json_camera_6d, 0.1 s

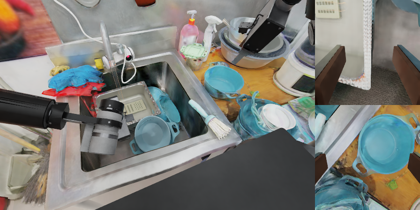R 278 -179 507, -11 34 94, 50 -79 34, 74. L -154 84 630, -16 28 95, 36 91 -20, 42. Base. Head -22 53. Camera 773, 1 -61 -79
{"right": {"position": [0.278, -0.179, 0.507], "rotation": [-0.859, -0.506, 0.085, 0.501, -0.794, 0.343], "gripper": 0.074}, "left": {"position": [-0.154, 0.084, 0.630], "rotation": [0.917, -0.313, 0.247, 0.365, 0.909, -0.202], "gripper": 0.042}, "base": [0.000, 0.000, 0.000], "head": [-0.381, 0.923]}

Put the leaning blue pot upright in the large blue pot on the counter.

{"right": {"position": [0.278, -0.179, 0.507], "rotation": [-0.859, -0.505, 0.085, 0.501, -0.795, 0.344], "gripper": 0.074}, "left": {"position": [-0.156, 0.086, 0.640], "rotation": [0.917, -0.314, 0.248, 0.366, 0.908, -0.204], "gripper": 0.041}, "base": [0.000, 0.000, 0.000], "head": [-0.381, 0.922]}
